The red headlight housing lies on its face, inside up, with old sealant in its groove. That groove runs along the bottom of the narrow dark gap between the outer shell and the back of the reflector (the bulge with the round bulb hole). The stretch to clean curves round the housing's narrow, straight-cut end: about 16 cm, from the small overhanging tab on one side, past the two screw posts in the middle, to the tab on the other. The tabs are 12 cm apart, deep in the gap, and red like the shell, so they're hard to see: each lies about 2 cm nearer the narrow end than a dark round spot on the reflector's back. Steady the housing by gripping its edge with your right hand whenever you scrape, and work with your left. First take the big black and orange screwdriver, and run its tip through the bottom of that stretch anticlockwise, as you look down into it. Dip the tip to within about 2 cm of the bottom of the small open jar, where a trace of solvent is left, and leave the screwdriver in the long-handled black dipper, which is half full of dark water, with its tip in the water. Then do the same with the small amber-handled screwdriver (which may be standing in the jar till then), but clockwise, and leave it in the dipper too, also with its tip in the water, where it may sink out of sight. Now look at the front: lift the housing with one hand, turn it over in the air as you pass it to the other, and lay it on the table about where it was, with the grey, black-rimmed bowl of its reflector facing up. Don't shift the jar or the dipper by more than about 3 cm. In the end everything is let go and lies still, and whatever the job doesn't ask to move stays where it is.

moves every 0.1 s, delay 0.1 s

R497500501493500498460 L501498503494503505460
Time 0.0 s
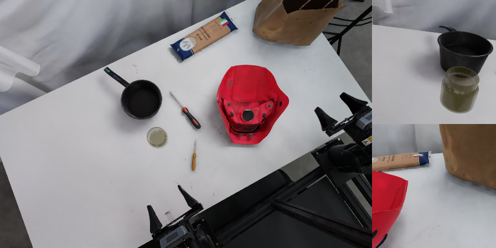C579 R617676303451524584587508548100 L484674231449521583584492554100

R495500502485499495460 L502496506488506509460
R491499503480498494460 L502493509483509513463
R489498504478497494475 L502490511482510515483
R486500505477497494488 L501490512483510516494
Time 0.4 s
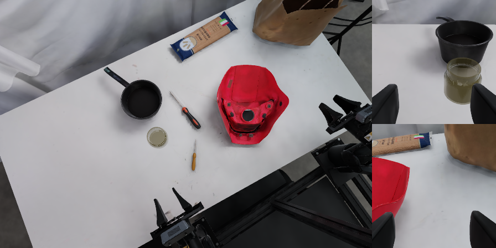C579 R615675304452539579587511548049 L484673232452527583587506549051

R484501506477496495500 L500491512483510516500
R482502508477496496500 L500492513483511515500
R480503509477495497500 L500493514483511515500
R478504511477494498500 L501493516484512515500
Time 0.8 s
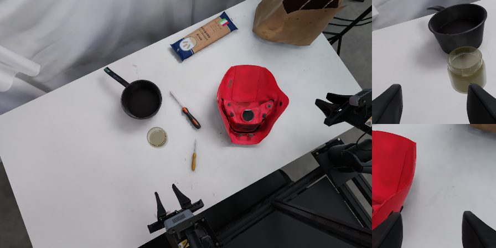C579 R610676306453561564587519547042 L485671236456536582589530535048

R477504512477494499500 L500494516484512515500
R476506514477494500500 L500494517484513515500
R475507516477493501500 L500495518484513516500
R474509518477493502500 L501496519485514515500
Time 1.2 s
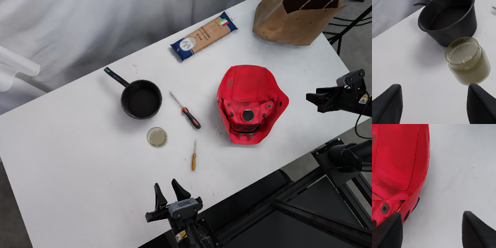C579 R603677311451576543584529545042 L485670241460544580586550515048

R473510519477493503500 L501497520486514515500
R473513520477493505500 L501498520486514515500
R473514520478493506500 L502498521486514514500
R473517521478493507500 L502499522486514514500
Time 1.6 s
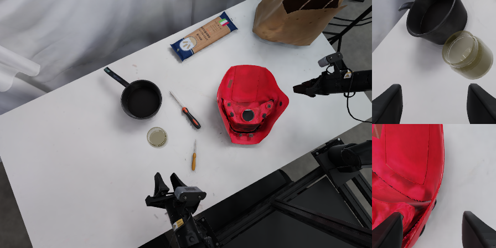C579 R594683319446583515580545540042 L485670248465553577575565489048

R473519522478493508500 L502500523486514515500
R481512514485495506500 L502502523486515515500
R490505505493497504500 L503503523487515515500
R496500499498498503500 L503504523487515515500
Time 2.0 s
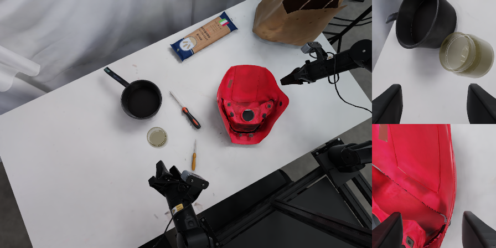C579 R588688325441581498576556534042 L486671254468559574562572469048

R498498498 L504504524487515514500
R498499498 L504505524487515515500
R499500497 L505506524488516515500
R499500498 L505508524488516515500
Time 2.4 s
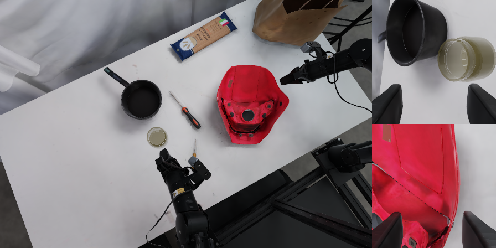C579 R587688326440580498575557534042 L487674262470565570543574449048

L505509524488516515500
L506509525488517514500
L507511525488517514500
L508512525488517514500
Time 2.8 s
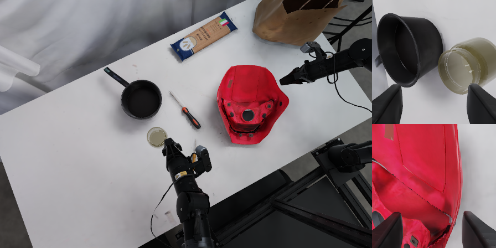C579 R587688325439579497574558534042 L489678269472571565519571432048

L509513524488517514500
L508514524489517515500
L509515524489517515500
L509517523489517514500
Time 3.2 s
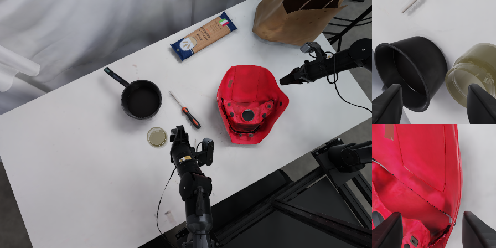C579 R587688325439579497574558534042 L492683277474575561495562422048

L510517523489518514500
L511518522489518514500
L511519522489518514500
L512520521489518514500
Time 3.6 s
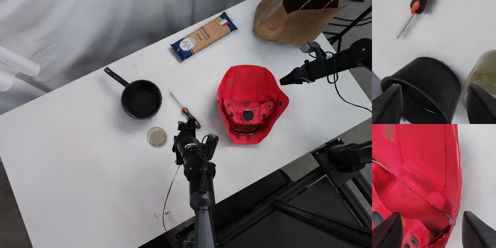C579 R587688325439579497574558534042 L496691285474579556467547418048

L512521521490518514500
L513522520490519514500
L513523519490519514500
L512522517490518513500
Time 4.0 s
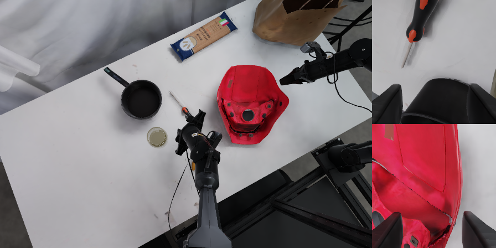C579 R587688325439579497574558534042 L500698291474581552447534422048

L511520515491515512500
L509516512493513510500
L505509508496508507500
L504507506497506506500
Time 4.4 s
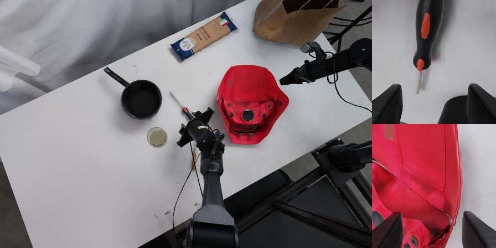C579 R587688325439579497574558534042 L504705295474583549431520431048

L504507506497506505500
L504507506497506505500
L504507506497506505500
L504507505497505505500
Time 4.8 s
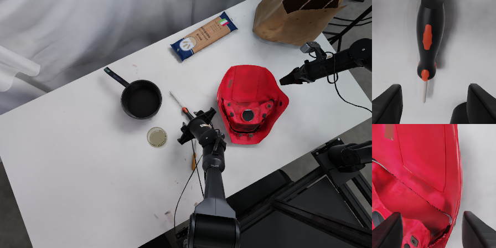C579 R587688325439579497574558534042 L505708297474583549425514435048

L504506505497505504500
L503506505497505504500
L502504504498504503500
L501502502499502502500
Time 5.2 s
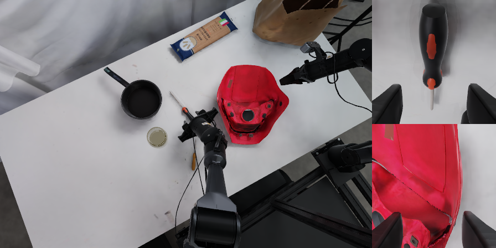C579 R587688325439579497574558534042 L506710298474584548421510439048

hold
hold
hold
hold
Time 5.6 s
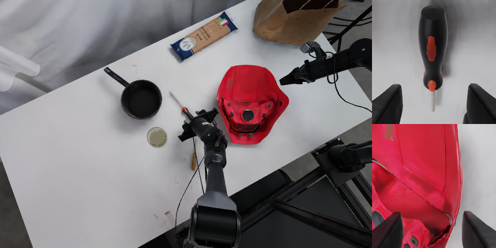C579 R587688325439579497574558534042 L506710298474584548421510439048

hold
hold
hold
hold
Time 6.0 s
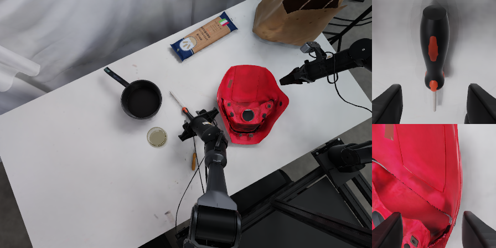C579 R587688325439579497574558534042 L507710298473584548421509440048

hold
R496513506501501497500 L497510506500499500500
R493526512502501494500 L493520512
R491531515502502493500 L492523514
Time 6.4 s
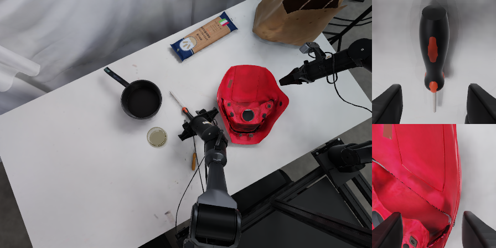C579 R586691326441580495575557534042 L506713299472584547420507440048

R490530514504502494500 L492521513
R491526511504501495500 L493516513502498499500
R492522508504500496500 L495513511
R492518506503500497500 L496511509
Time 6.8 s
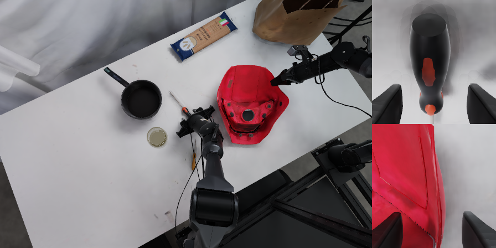C579 R583699329445583497578553533042 L504719302471584546421506439048

R494512504502500498500 L498507507
R494510503 L499504504
R495508502 L499501503
R494508502
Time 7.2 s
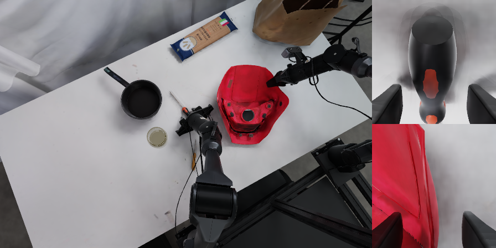C579 R581704329447585498579551534042 L503721304470583547421506439048

R494508502
R495509501
R495509501
R496507500
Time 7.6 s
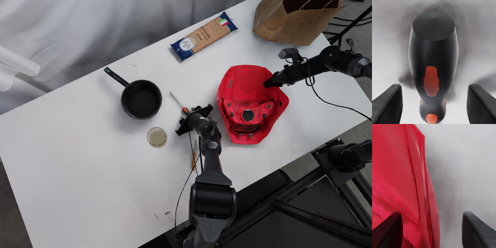C579 R580706330447584498579551534042 L503721304471583547421507439048

R498505500
R500503500
hold
hold
